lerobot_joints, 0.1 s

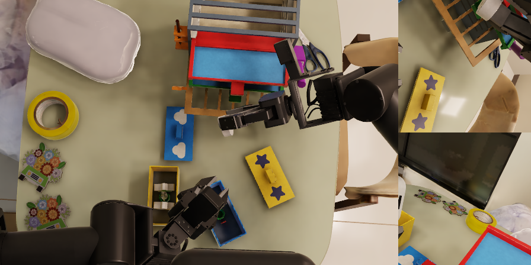R joints -50 -36 61 -81 -88 59 33, 407 -3 229, -18 91 -38, 48 -26 -84, 53. L joints -25 52 -81 -137 54 30 49, 270 16 161, 62 -47 -63, -66 -75 -9, 28. Camera 163 45 1168, 22 1 -97, 5 -100 0
{"right_j1.pos": -50.5, "right_j2.pos": -36.0, "right_j3.pos": 61.2, "right_j4.pos": -80.8, "right_j5.pos": -88.3, "right_j6.pos": 59.2, "right_j7.pos": 33.0, "right_grip.pos": 49, "left_j1.pos": -25.3, "left_j2.pos": 52.3, "left_j3.pos": -81.4, "left_j4.pos": -137.2, "left_j5.pos": 54.1, "left_j6.pos": 30.2, "left_j7.pos": 49.3, "left_grip.pos": 26}

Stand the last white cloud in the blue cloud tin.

{"right_j1.pos": -41.9, "right_j2.pos": -37.8, "right_j3.pos": 55.5, "right_j4.pos": -83.0, "right_j5.pos": -97.0, "right_j6.pos": 57.4, "right_j7.pos": 25.8, "right_grip.pos": 11, "left_j1.pos": -20.1, "left_j2.pos": 53.4, "left_j3.pos": -83.6, "left_j4.pos": -135.4, "left_j5.pos": 44.2, "left_j6.pos": 19.6, "left_j7.pos": 50.9, "left_grip.pos": 26}
